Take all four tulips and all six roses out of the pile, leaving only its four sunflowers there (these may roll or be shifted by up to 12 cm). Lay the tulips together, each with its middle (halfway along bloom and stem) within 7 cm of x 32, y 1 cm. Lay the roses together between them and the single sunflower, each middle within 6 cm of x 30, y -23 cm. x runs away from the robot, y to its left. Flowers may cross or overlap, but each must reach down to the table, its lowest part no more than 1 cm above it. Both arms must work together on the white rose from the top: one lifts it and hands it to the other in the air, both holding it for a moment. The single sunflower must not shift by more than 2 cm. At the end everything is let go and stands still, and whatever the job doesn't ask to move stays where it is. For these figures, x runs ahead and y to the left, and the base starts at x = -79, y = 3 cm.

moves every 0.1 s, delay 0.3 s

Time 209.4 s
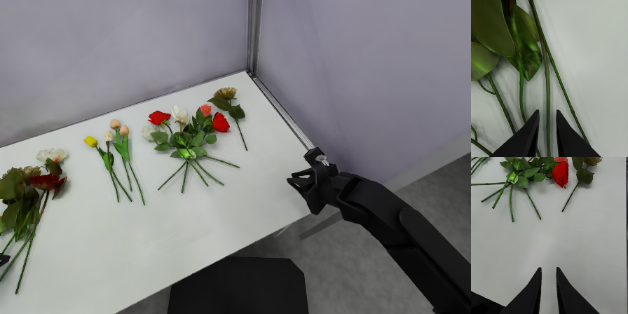C560 R537622301446564555572500570016e613592214 L361645259510593534596500474018e376548190

L502510502
L502512500
L502513500
L502513498
L502511498
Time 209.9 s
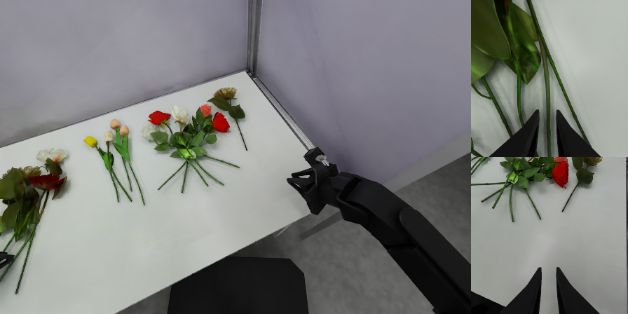C560 R537622301446564555572500570016e613592214 L362648260509593534596501472018e376550192

L502508498
L502506499
L502504499
L502503499
L503503499
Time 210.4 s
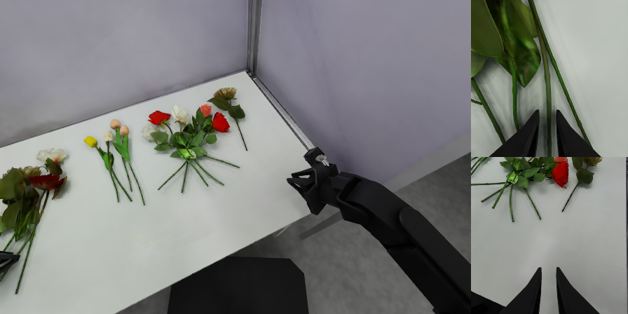C560 R537622301446564555572500570016e613592214 L361652260509594534596501473018e377553193

L502503499
L503503499
L502502498
L502501499
L501501499
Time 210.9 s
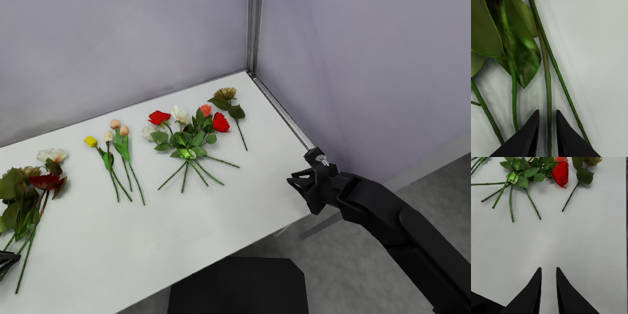C560 R537622301446564555572500570016e613592214 L361652260509593535596500473018e377553193

L502501499
L501501499
L502501499
L502501499500499499482
L502501499500499499482
L499499499501498500493
hold
L501500498
hold
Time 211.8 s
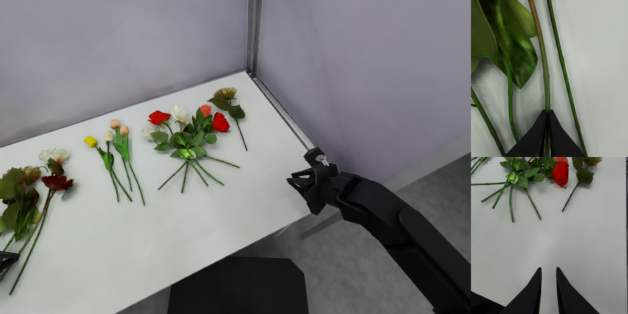C560 R537622301446564555572500570016e613592214 L362652260510593534596499473004e377553193

L500499498
L499499498500498500496
L497498499500496500496
L496497501501495500496
L496494501502495499496
L496492501503495499496
L496488499505497499496
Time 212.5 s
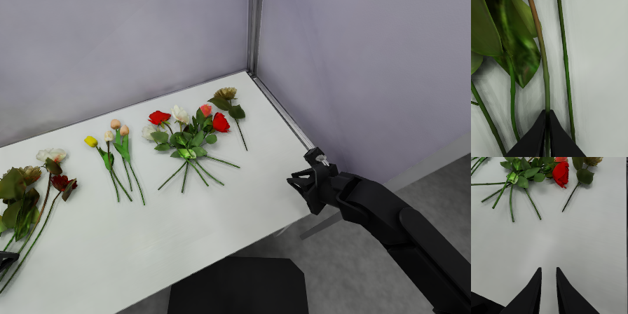C560 R537622301446564555572500570016e613592214 L361652260509593535597500476004e377553192

L499485496505498498496
L501480494505499499496
L504474499507500499496
L506471500507501498496
L506470499506502498496
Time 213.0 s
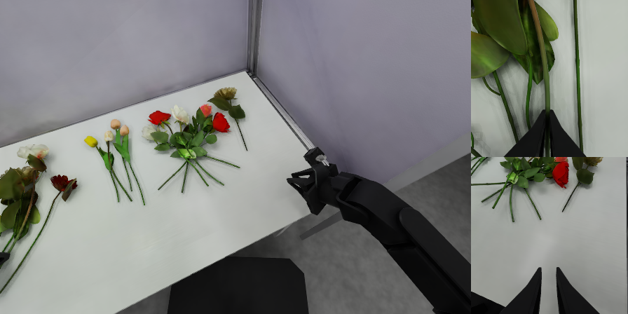C560 R537622301446564555572500570016e613592214 L358647260507591542598501481004e378551189

L505476499505501499496
L505483499503501499496
L505491500
L502495499
L501496499
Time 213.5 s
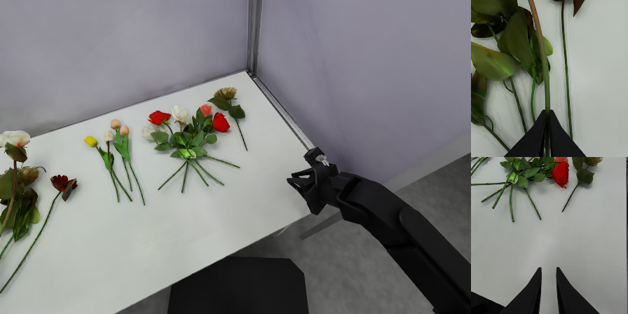C560 R537622301446564555572500570016e613592214 L360636260510586550598500480004e378546183

L501496499
L501496499
L501496499
L501497500
L501497501
L501498501
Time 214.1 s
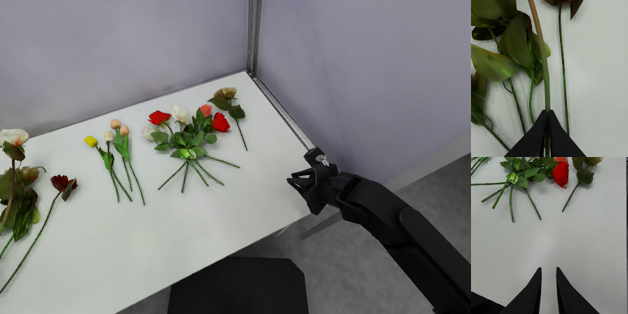C560 R537622301446564555572500570016e613592214 L360636260510586550598500480004e378545182

hold
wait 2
L505499503
L510498507500500499496
L524498515500500496496
L534499520500500495496
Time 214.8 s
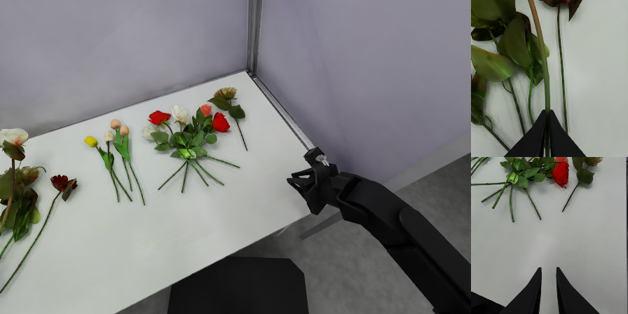C560 R537622301446564555572500570016e613592214 L361635260510586550598500480004e379546182

L550499531501501493496
L560496540501501491496
L567493546502502490496
L569493546502502490496
L571494545502502490496
